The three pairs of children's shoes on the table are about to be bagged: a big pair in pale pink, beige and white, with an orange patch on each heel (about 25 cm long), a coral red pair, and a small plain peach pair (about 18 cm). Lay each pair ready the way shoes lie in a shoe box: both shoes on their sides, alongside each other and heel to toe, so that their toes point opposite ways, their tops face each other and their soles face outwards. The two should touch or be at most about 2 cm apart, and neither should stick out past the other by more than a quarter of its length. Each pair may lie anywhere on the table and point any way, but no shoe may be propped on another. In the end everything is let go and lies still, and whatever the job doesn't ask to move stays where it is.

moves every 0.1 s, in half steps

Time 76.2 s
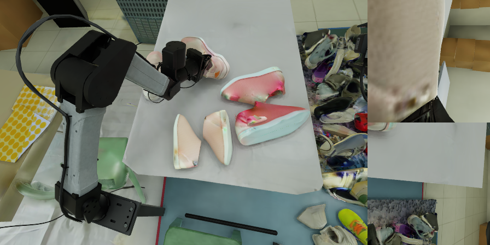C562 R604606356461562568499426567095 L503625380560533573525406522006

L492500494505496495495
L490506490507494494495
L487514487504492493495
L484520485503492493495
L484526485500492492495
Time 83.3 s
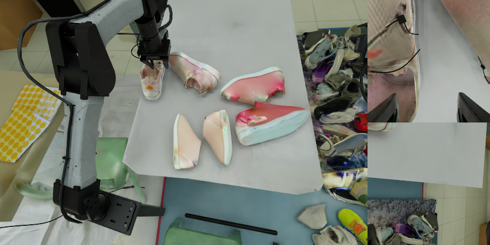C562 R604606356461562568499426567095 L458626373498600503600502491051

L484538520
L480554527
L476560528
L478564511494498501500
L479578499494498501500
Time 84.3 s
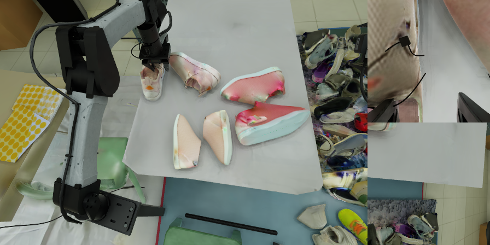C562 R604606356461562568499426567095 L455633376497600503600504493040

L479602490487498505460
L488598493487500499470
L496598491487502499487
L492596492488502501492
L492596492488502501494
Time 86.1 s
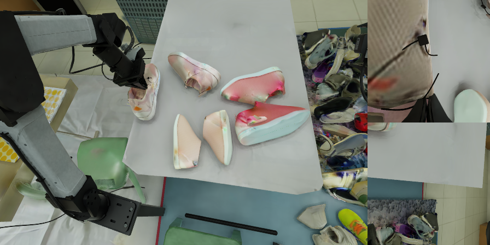C562 R604606356461562568499426567095 L447623349529596504596471498004

L540450372510516418497
L543456373511516415497
L550462386514516417497
L552468396515514421497
L552480412512512429497
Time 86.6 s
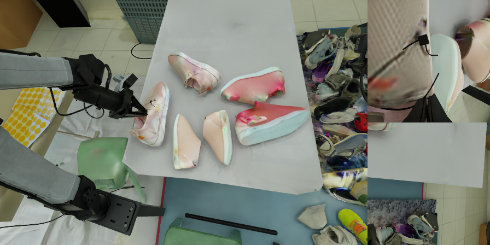C562 R604606356461562568499426567095 L451623321569572502572431491004

L546490424510508436497
L538492450511506448497
L532498462505504458497
L526500469499502469497
L518502473495502479497
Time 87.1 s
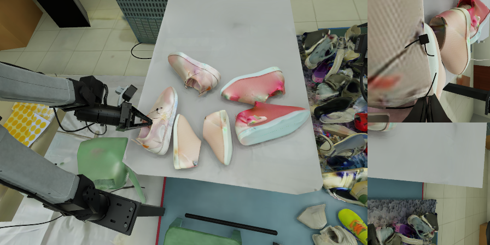C562 R604606356461562568499426567095 L455623315584554505554417483004

L512502473491500488497
L511502475490500492497
L509502477490500492497
L507502478490498494497
L506502480490498494498
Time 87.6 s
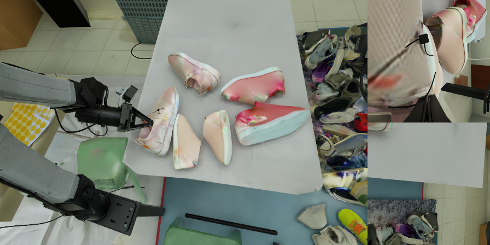C562 R604606356461562568499426567095 L455623315585552505552416482003

L505502478488498494498
L505502478488498494498
L506502480490500494498
L506502480490500494498
L506502480490500494498
L506502480490500494498
L506502480490500494498
L506504480491498496498
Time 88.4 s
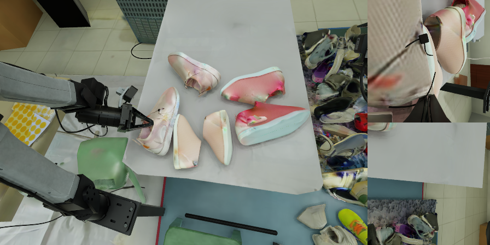C562 R604606356461562568499426567095 L456623314586551505551416482003

L506504482489498496498
L504504483489498496498
L502504483489498498498
L502504483489498498498
L502504483489498498498
L502504483489498498498
L502504483489498498498
L502504483489498498498
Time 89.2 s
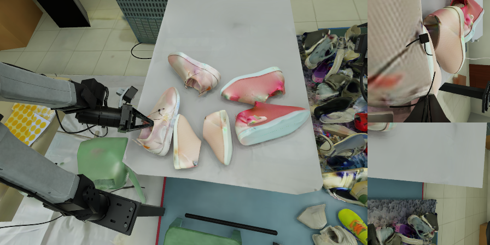C562 R604606356461562568499426567095 L456623314586550505550415482002

L503504485491498498498
L502504489492498500498
L500506490494500501499
L498506492
L498506492
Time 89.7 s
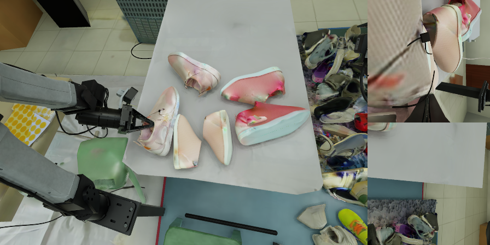C562 R604606356461562568499426567095 L456622313587549505549414484001

L499506494
L499506494
L499514496499500502499
L498522499500500502499
L494526501
L488530501500500502499
L479526505
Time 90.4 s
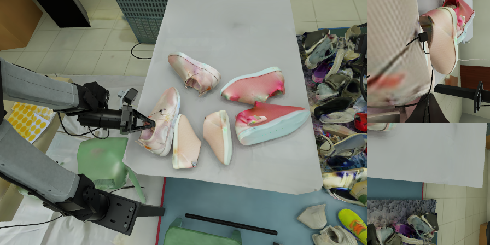C562 R604606356461562568499426567095 L457623313590543505544411484001

L471524509502500508500
L465526510503500512500
L463524510503500512500
L464506523511500504500
L464500531515500501500
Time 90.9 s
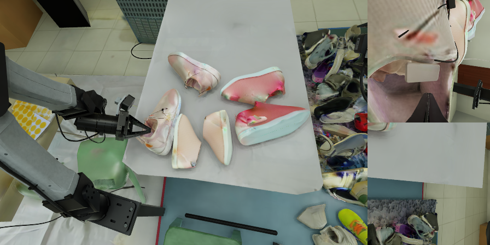C562 R604606356461562568499426567095 L452627310588547503547412493000

L461498538518500500500
L461500538518500498500
L458502539516500498500
L456504539516500498500
L455508537516500498500
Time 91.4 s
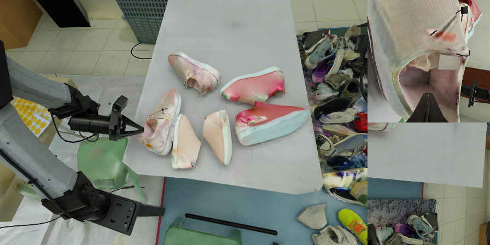C562 R604606356461562568499426567095 L445629312590543503544410497000

L455510535518500498500
L456512533516500498500
L459514534516500500500
L465516535515500501528
L469516534511500502528
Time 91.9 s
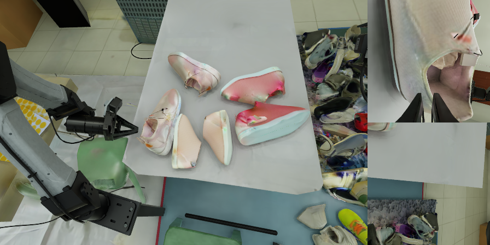C562 R604606356461562568499426567095 L440632313591540504540409499019

L471512533507500504525
L469510536503498505508
L462500531503498505500
L455494527505498505500
L444482525510500506500
